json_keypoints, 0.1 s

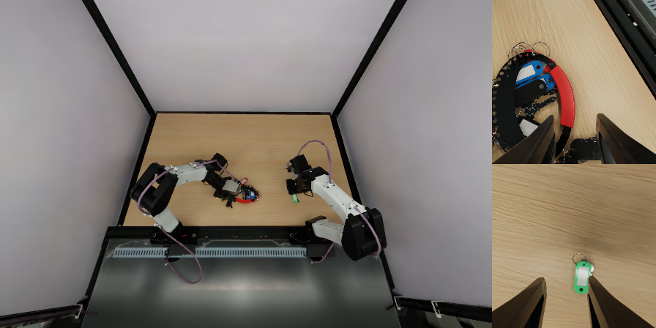R 201 -234 74, 22 6 -97, 17 -98 -2, 36. L 169 41 55, -31 -64 -70, -93 36 9, 35. Camera -169 -7 950, 50 0 -87, 0 -100 0
{"right": {"points": [174.3, -241.5, 190.5, 196.2, -206.6, 74.4, 206.0, -261.9, 73.2]}, "left": {"points": [206.1, 117.6, 139.9, 143.1, 50.7, 57.9, 194.4, 31.1, 53.0]}}

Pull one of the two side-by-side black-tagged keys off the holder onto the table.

{"right": {"points": [158.3, -221.3, 195.2, 176.9, -174.4, 82.8, 197.4, -226.1, 78.5]}, "left": {"points": [193.9, 125.4, 166.2, 146.9, 48.4, 82.4, 200.6, 38.5, 79.3]}}
